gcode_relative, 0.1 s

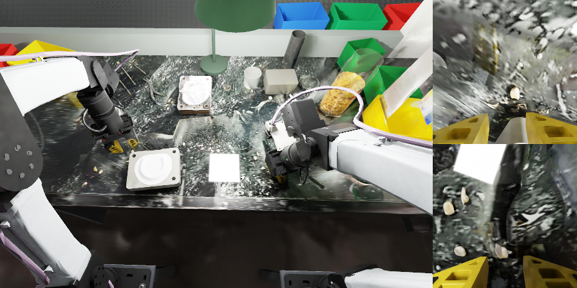R 300 -164 29, 28 10 -95, 37 -93 2, 26. L 335 272 40, -18 -8 -98, 49 -87 -2, 26. Camera 56 -1 559, 49 2 -87, 3 -100 -1

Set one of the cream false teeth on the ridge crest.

T1 G91 G1 X-0.2 Y0.3 Z0.2 A0.0 B-0.1 C2.1 S26.2
T2 G91 G1 X-0.3 Y-0.2 Z-2.0 A-0.1 B0.2 C-0.6 S25.6
